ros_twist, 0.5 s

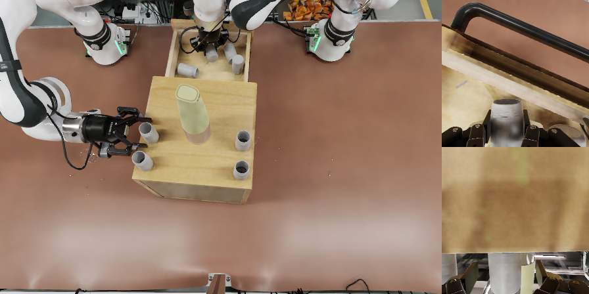R 565 -182 362, 9 100 -1, -100 9 0, 76. L 174 -21 229, -16 -5 -99, -30 95 0, 41. Camera 854 37 1046, -34 -2 -94, 0 100 -2

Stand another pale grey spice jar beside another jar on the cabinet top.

right_twist: {linear: {x: -0.014, y: -0.035, z: 0.022}, angular: {x: -0.01, y: -0.02, z: 0.03}}
right_gripper: {position: 0.076}
left_twist: {linear: {x: 0.015, y: -0.013, z: 0.061}, angular: {x: -0.05, y: 0.02, z: 0.02}}
left_gripper: {position: 0.001}
